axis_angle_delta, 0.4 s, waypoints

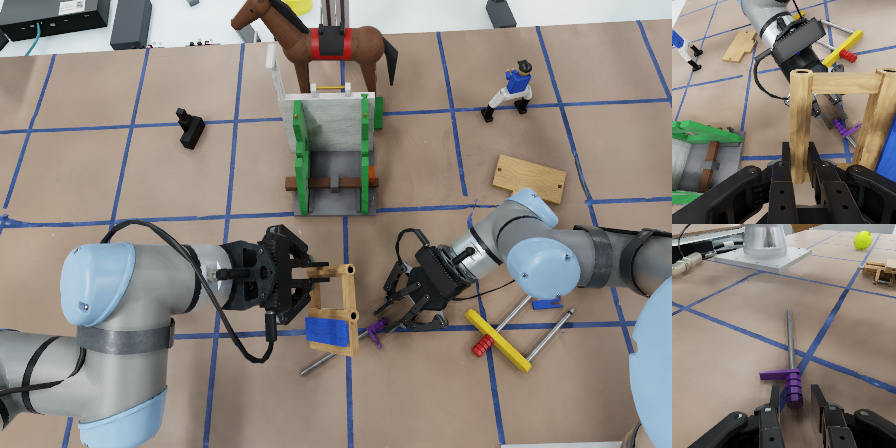R 329 -72 16, -42 74 -53, 87 50 1, 31. L 366 33 188, 24 -64 -73, -96 -3 -29, 16. Camera 175 -20 791, 40 4 -91, -2 -100 -5

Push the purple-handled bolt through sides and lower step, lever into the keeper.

right position: -0.1 0.1 0.1; rotation: 0.52 0.86 0.00 0.4; gripper: 0.0
left position: 0.0 0.0 0.0; rotation: 0.10 -0.19 -0.98 0.1; gripper: 0.0
